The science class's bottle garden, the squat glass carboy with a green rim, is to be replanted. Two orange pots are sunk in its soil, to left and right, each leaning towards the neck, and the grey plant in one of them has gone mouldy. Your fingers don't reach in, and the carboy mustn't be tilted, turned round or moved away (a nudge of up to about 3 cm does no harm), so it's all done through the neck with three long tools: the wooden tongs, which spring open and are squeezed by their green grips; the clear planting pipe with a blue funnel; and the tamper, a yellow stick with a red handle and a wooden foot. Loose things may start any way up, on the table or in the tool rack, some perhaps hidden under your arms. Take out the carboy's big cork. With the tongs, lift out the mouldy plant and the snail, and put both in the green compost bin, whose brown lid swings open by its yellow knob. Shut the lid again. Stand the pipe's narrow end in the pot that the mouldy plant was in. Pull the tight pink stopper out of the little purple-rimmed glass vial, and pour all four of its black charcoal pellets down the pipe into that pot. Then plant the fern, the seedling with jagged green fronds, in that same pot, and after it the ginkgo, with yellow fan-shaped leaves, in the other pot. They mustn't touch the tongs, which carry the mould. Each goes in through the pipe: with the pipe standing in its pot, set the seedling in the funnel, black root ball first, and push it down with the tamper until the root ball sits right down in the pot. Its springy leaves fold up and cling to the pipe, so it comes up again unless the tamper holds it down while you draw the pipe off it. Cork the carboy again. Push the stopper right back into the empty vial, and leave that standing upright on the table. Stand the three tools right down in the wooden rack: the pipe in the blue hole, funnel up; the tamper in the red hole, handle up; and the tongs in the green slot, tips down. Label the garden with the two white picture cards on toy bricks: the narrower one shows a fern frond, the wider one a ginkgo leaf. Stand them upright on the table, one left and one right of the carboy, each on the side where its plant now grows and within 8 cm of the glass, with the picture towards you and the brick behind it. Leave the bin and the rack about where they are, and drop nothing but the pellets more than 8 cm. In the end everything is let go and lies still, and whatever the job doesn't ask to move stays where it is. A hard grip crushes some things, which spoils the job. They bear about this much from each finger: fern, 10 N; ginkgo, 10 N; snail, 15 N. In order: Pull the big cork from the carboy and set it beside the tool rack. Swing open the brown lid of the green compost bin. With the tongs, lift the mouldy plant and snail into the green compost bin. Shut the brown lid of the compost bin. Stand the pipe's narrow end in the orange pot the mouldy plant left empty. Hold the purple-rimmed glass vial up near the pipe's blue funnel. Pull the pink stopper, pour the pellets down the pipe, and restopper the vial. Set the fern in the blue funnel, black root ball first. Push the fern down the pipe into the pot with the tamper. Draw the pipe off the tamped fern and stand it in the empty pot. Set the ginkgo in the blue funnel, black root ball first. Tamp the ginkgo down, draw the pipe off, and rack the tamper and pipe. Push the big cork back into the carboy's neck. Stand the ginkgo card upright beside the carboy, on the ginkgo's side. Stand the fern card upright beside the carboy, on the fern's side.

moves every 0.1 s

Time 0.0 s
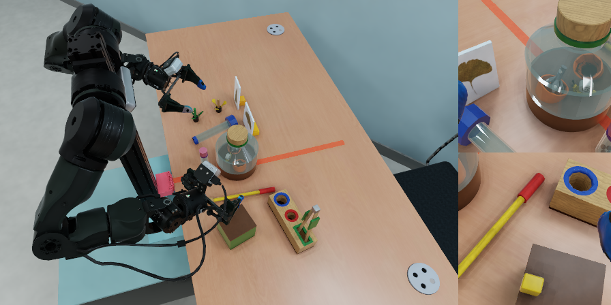C555 R502683351566545560571488431093e419644303 L479677422589531467465500406093e382644432

R502498515497498504492
R503498528493496508492
R504492534495495506495
R505491534494495506500
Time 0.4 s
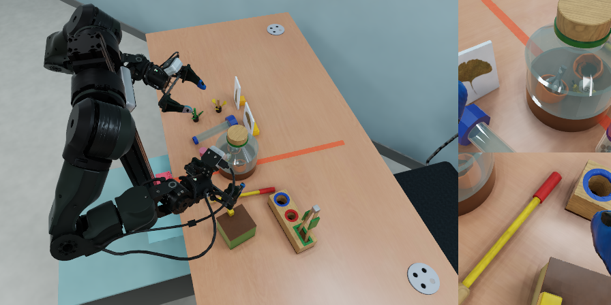C555 R503683360558557558575489435085e426650305 L479677422589531467465500406093e382644432

R504494536493495508500
R504492534495495506500
R504492535496495507500
R504493537494495509500
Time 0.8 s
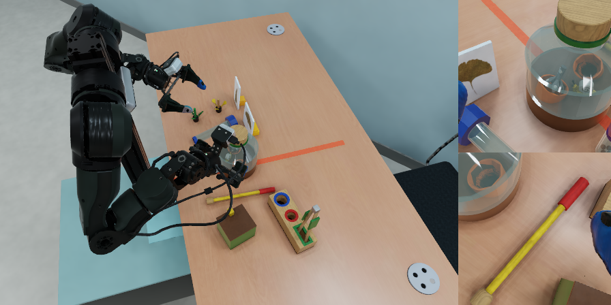C555 R504682370549568554579491439085e437657310 L479677422589531467465500406093e382644432

R505492535495495507500
R505494534495495507500
R504497533493496508500
R504496532494496507500
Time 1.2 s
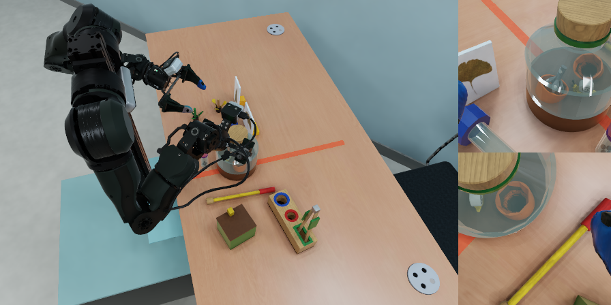C555 R506679385537578550584495446085e454663323 L479677422589531467465500406093e382644432

R502498520497497504500
R502500515497498504500e523496507
R501501515496498505500e525494506
R502500514496497504500
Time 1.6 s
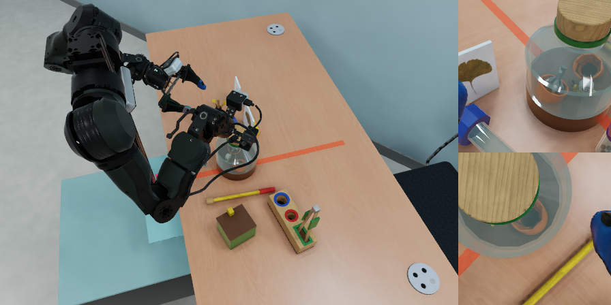C555 R507678391532581548585497448085e462662329 L479677422589531467465500406093e382644432

R501501511497498504500
R499501511498499504500
R499501510498499503500e518492500
R499501509498499503500e520490496
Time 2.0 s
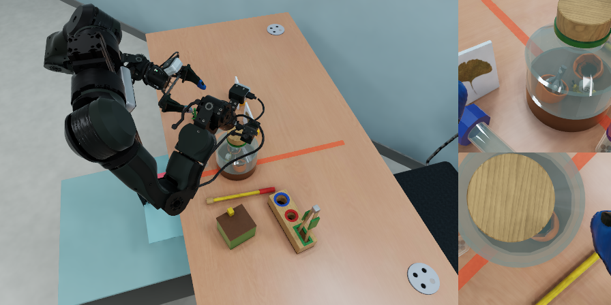C555 R507677396527584547587500450085e468660332 L479677422589531467465500406093e382644432

R502502505496499501500
R501502506497499502500
R499502504498499502500
R498502503e510493495
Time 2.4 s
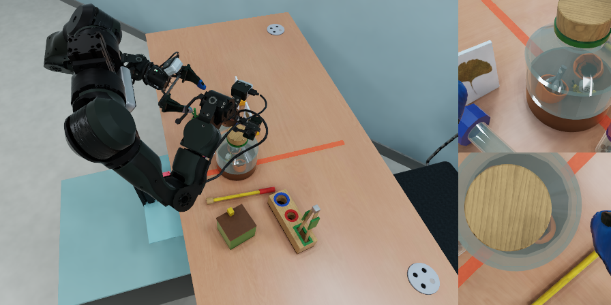C555 R508677398526585545587500451085e472658332 L479677422589531467465500406093e382644432

R498503501e509494494
R501504498
R500503499
R499503499
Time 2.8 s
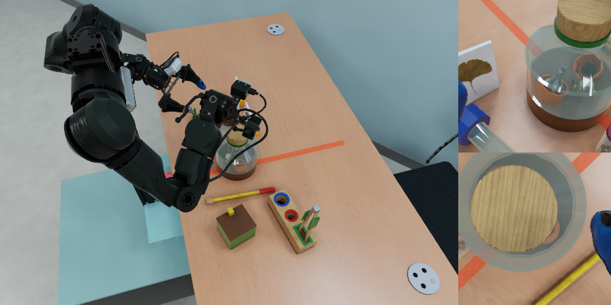C555 R508677398525586545587500451085e474657331 L479677422589531467465500406093e382644432

R499502499
R499502500
R500511501
R501520502
R500525502
R499522502e501498495
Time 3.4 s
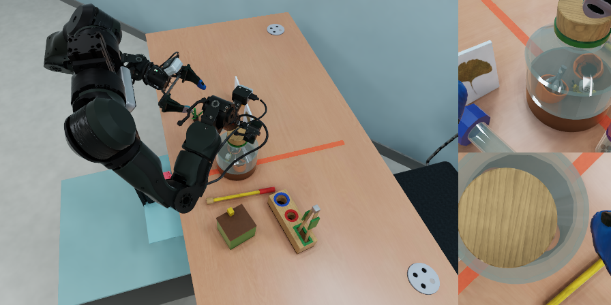C555 R509683399526585545587500451085e473658331 L479677422589531467465500406093e382644432

R500517501e504497494
R501511498
R502506500
R501507501
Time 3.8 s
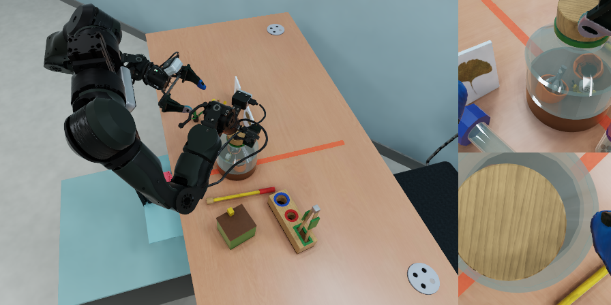C555 R508688399525586545587500451085e473657329 L479677422589531467465500406093e382644432

R500508501
R500508501
R500508501e503498498
R499509502e503498498
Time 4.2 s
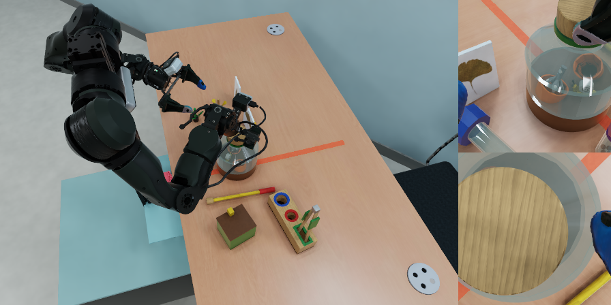C555 R509691400525586545587500451085e473657329 L479677422589531467465500406093e382644432

R500507500
R502502499500500500460
R501500499500500500460
R501499499500500500460
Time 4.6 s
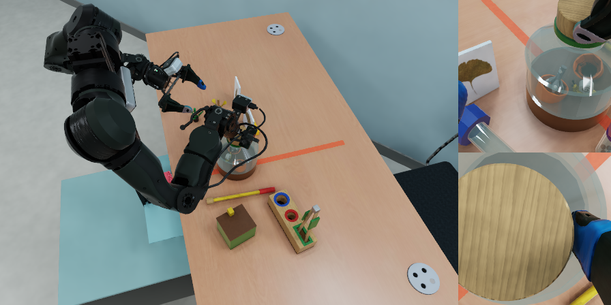C555 R509692400525586545587500451061e473657329 L479677422589531467465500406093e382644432

R501499500500500500460
R501499500500500500460
R501499500500500500460
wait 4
R500488500
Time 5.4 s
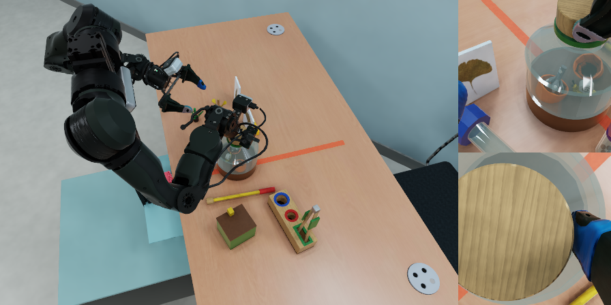C555 R509692400524586545587501451062e474657329 L479677422589531467465500406093e382644432

R500475500
R502473499
R503478499502501498490
R502488496
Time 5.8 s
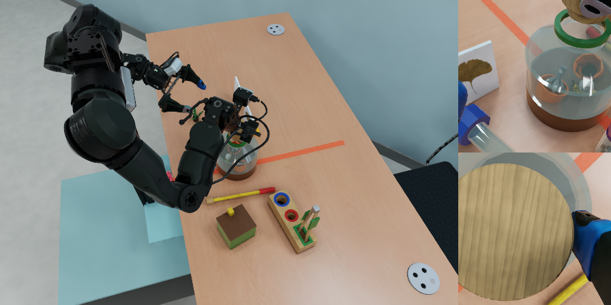C555 R509684399525586544587500451062e476655328 L479677422589531467465500406093e382644432

R502493496501501500490e507493492
R506496483500504500490e505491481
R511497470500505499490
R509499470500505499490
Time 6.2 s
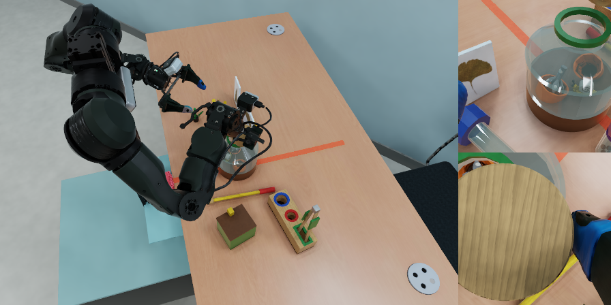C555 R513682390528586542584500446062e477652322 L479677422589531467465500406093e382644432

R510499469500506499490
R508500469501506500490
R511500464501507500490
R506500477501504500490e495490481
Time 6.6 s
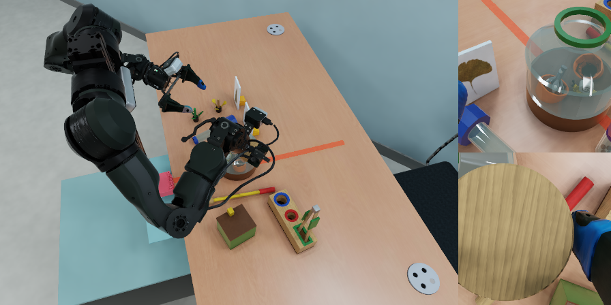C555 R517683378531586540579500439062e474649312 L479677422589531467465500406093e382644432

R506499477500504500490e495489482
R507499472500505500490
R511499464500507499490
R507500476500504500490
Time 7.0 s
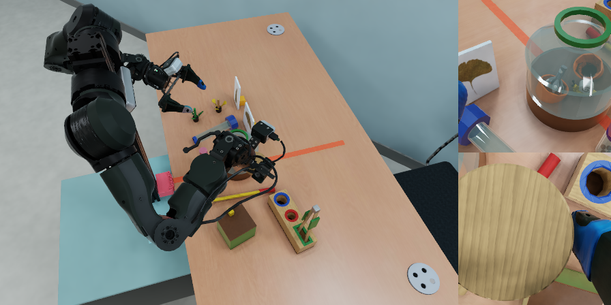C555 R520682367534586537574499433062e471645305 L479677422589531467465500406093e382644432

R506501478500504500490
R508501473501505500490
R511502461499507500490
R508501474499505500490
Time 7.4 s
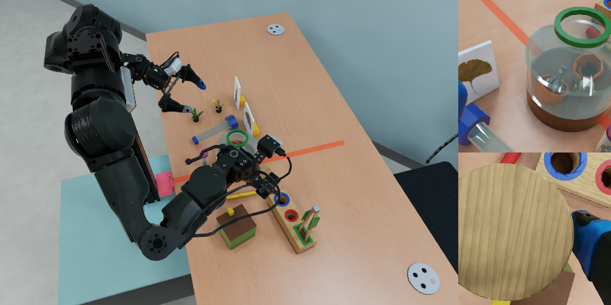C555 R523682357536586536571500429062e468641300 L479677422589531467465500406093e382644432

R507506476500505500490
R508510473501505500490
R510514462499507501490
R507509475499505501490
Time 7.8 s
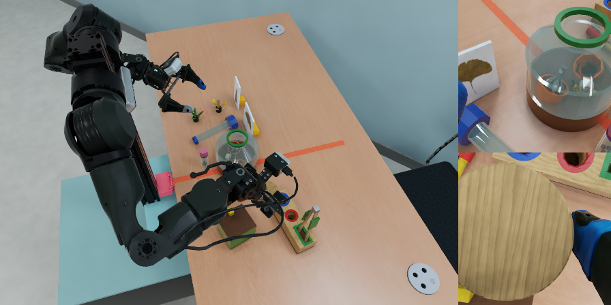C555 R527685346539586533565500424062e465638296 L479677422589531467465500406093e382644432

R505514479500504501490
R506520478501504500490
R507527469499506501490
R504518480499504501490
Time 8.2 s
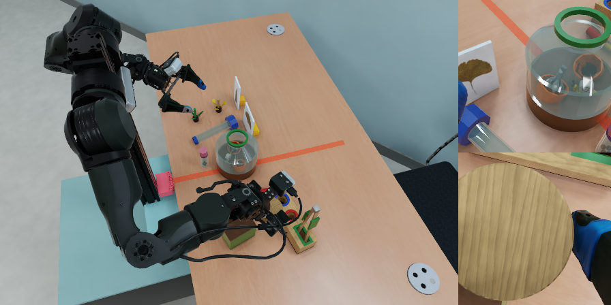C555 R529691338541586532561501421062e463638295 L479677422589531467465500406093e382644432

R504520483499504501490
R505526483500503500490
R504534478500505501490
R500524486500503502490
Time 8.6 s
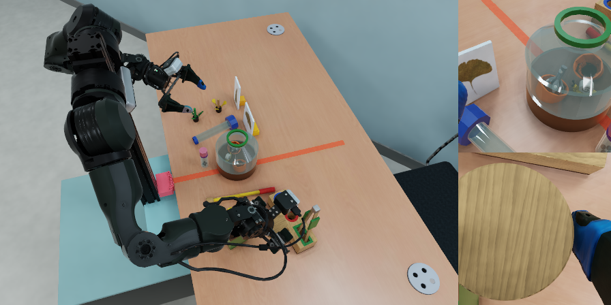C555 R533701330543586529556500417062e463640297 L479677422589531467465500406093e382644432

R500524486500503502490
R504527484500503500490
R504532479500504501490
R503522486500503501490
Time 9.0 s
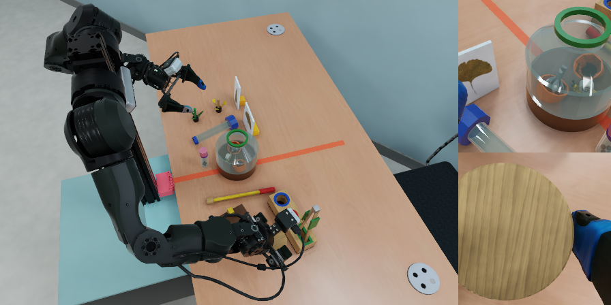C555 R534711323543586527553500415062e464644299 L479677422589531467465500406093e382644432

R502519490
R502518495501501500490
R501519495
R501516495500501501490
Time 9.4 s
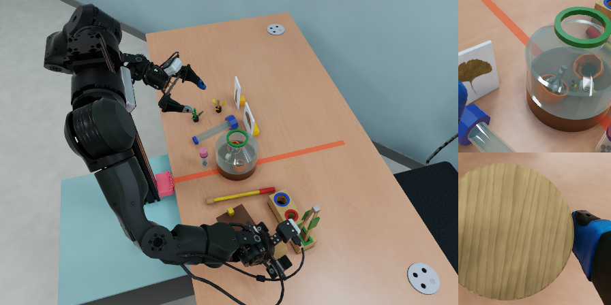C555 R535717320544586526551500414062e466646303 L479677422589531467465500406093e382644432

R501509497
R499508500
R499508502
R499510503
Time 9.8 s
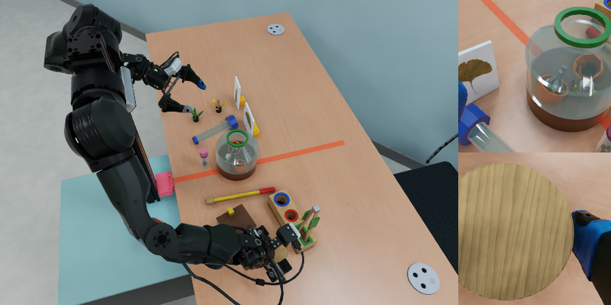C555 R535720319544586526551500414062e467648305 L479677422589531467465500406093e382644432

R499509502
R499509502
R499509502
R499506503
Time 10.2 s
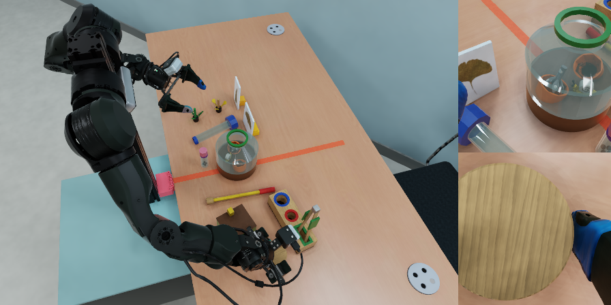C555 R535723319544586526551500414062e468649307 L479677422589531467465500406093e382644432

R499503502
R500501502
R499501502
R499501503
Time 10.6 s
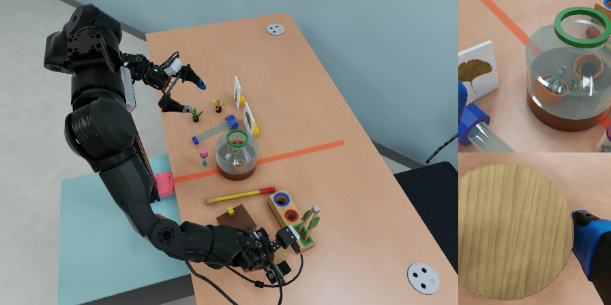C555 R535724319544586526550500414062e469649307 L479677422589531467465500406093e382644432

R499501503
R499501502
R499501502
hold
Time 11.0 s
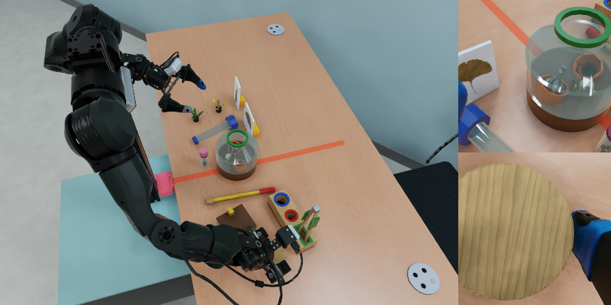C555 R535724319543586526551500414062e469649307 L479677422589531467465500406093e382644432

hold
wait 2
R500500500500500500520
R500500500500500500520
R500500500500501500517
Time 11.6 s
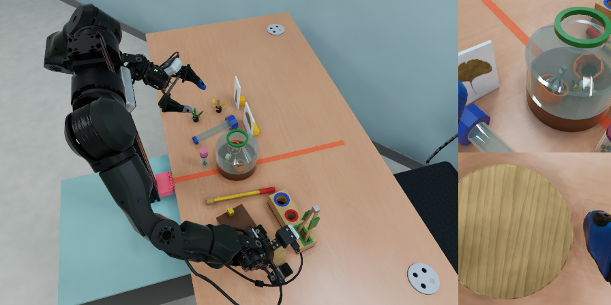C555 R535724319544586526551500414078e469649307 L479677422589531467465500406093e382644432

hold
hold
hold
hold
R491481495
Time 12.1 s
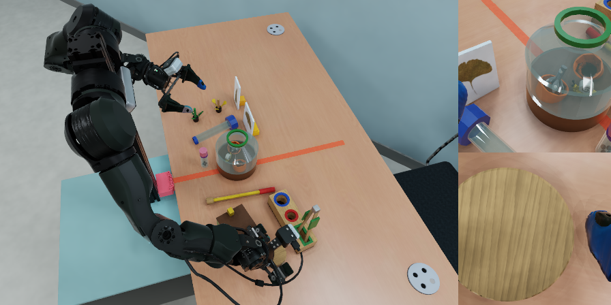C555 R535723320544586527551501414080e467648305 L479677422589531467465500406093e382644432

R482463490
R479453493501499495464
R479454505503498492464
R474457517506497490477
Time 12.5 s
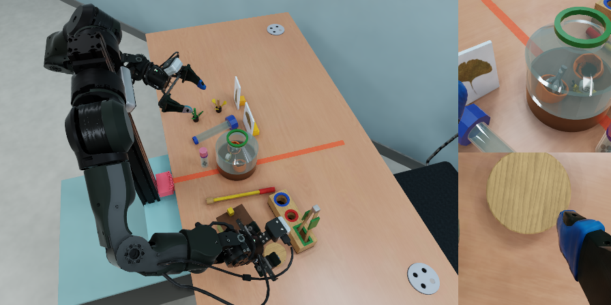C555 R528705319551581529550500413047e457637293 L479677422589531467465500406093e382644432

R471457518507497489494
R468470519507498488500
R466484520507498488500
R472496514506498494500e488490496
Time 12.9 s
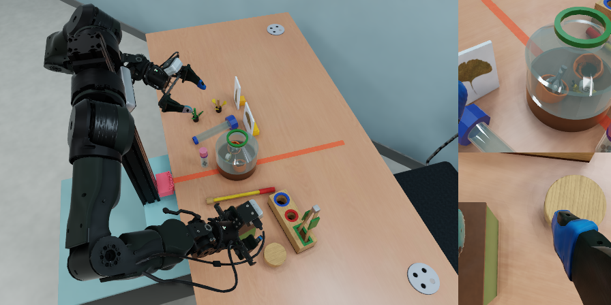C555 R517694327563568538552500414044e450624286 L479677422589531467465500406093e382644432

R473504513505499494500e482505500
R476504516507500487500
R476507514506500492500
R476512511506501494500
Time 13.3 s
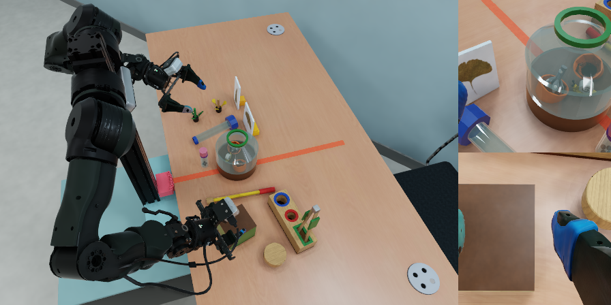C555 R508695332571555544552500415044e443628287 L479677422589531467465500406093e382644432

R480509512506500491500
R477514511506501493500
R487509504502501496500
R490507503502500497500
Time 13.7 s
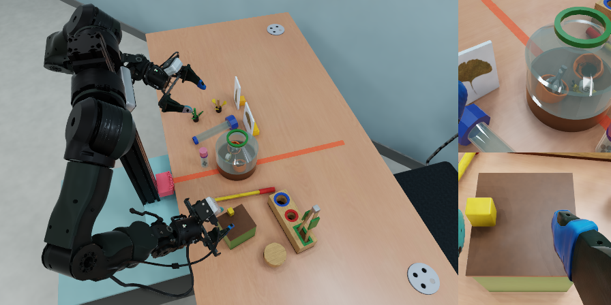C555 R502699336576545547552501415044e437634290 L479677422589531467465500406093e382644432

R491505504502500495500
R489508504502501496500
R491507504502500497500
R494505503502500497500
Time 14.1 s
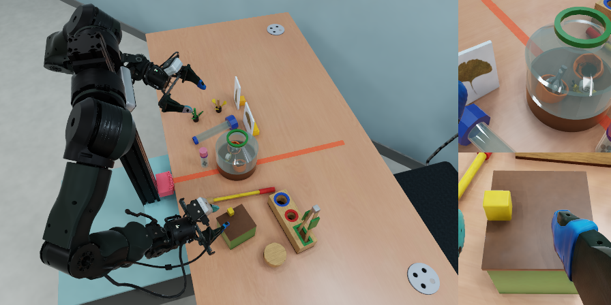C555 R498700338579538548552500415044e434637292 L479677422589531467465500406093e382644432

R494504502501500497500
R493505502501500497500
R494505503501500498500
R494505502501500499500
